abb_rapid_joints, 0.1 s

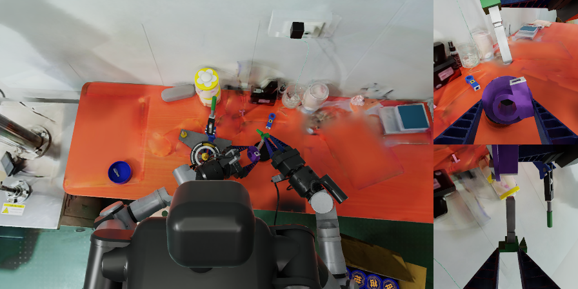R joints 21 -33 -11 -125 -102 32 52, 381 -224 258, 81 55 -22, -41 78 47, 25. L joints -26 21 -53 -98 -154 -15 -87, 353 -176 149, 45 -86 -23, -89 -46 -1, 65. Camera 41 -34 1244, 31 0 -95, -1 -100 0
T_ROB_R: MoveAbsJ [21.1,-33.1,-11.0,-124.7,-102.2,32.4,51.7], vmax, fine, tool0;
T_ROB_R: g_MoveTo 25.5;
T_ROB_L: MoveAbsJ [-25.8,20.8,-53.1,-98.0,-154.1,-15.3,-87.5], vmax, fine, tool0;
T_ROB_L: g_MoveTo 65.4;

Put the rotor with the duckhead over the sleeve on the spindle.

T_ROB_R: MoveAbsJ [21.5,-32.2,-10.5,-124.3,-102.5,32.7,50.5], vmax, fine, tool0;
T_ROB_R: g_MoveTo 0.0;
T_ROB_L: g_MoveTo 24.4;
